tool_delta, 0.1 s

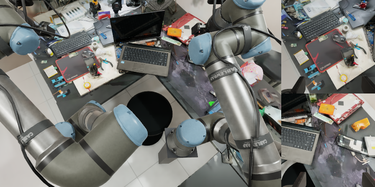R 289 547 571, 1 88 47, 100 -3 3, 87. L -406 547 544, -2 89 46, 100 0 4, 87. Camera 972, 1 89 46, 100 -1 0

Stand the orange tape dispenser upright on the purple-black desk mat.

R504506508502500495500 L500511504500503504501
